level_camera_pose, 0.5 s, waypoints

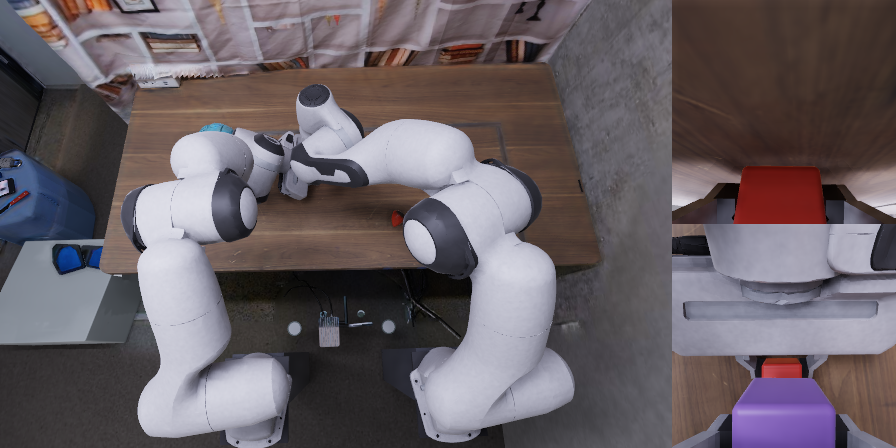R -55 924 526, 0 100 2, 9 -2 100, 41. L -70 1022 527, 79 61 -6, 8 0 100, 41. Camera 1041, -1 94 33, 100 1 0
R486731382500600502509498600041 L482755382579561494508500600041

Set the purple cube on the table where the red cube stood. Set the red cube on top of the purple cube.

R487733381500600500509500600000 L465742383579561494507500600000
